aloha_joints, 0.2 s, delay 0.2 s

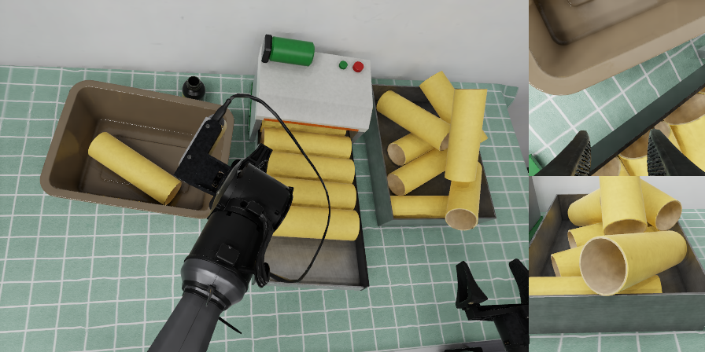R joints -8 -1 3 19 19 -21, 178 -296 145, 96 -4 -28, -3 -100 2, 100. L joints -29 89 -72 7 58 -91, 322 143 174, 32 -3 -95, 81 -51 29, 30. Camera 156 206 733, 31 -19 -93, -7 -98 17
[-0.511, 1.558, -1.251, 0.123, 1.008, -1.581, 0.30, -0.141, -0.013, 0.052, 0.330, 0.337, -0.361, 1.00]

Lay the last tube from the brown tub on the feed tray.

[-0.373, 1.657, -1.300, 0.140, 1.053, -1.413, 0.75, -0.141, -0.013, 0.052, 0.330, 0.337, -0.361, 1.00]
